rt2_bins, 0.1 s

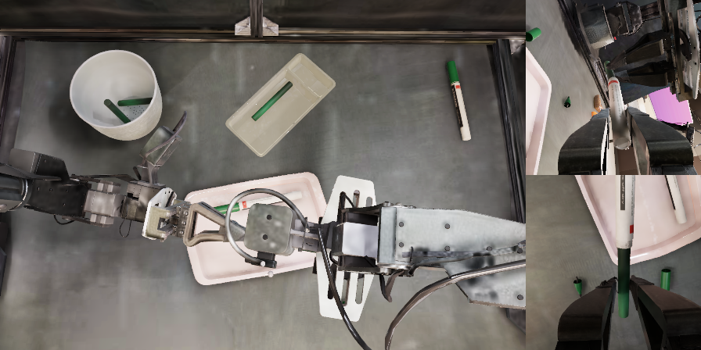R 44 -95 125, 2 11 -99, 99 -17 0, 9. L 65 17 124, -17 -98 0, -24 4 97, 13. Camera -3 -5 703, 25 -1 -97, 1 -100 1

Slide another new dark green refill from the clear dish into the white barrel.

0 128 129 130 122 129 128 255 127 129 127 128 128 127 255
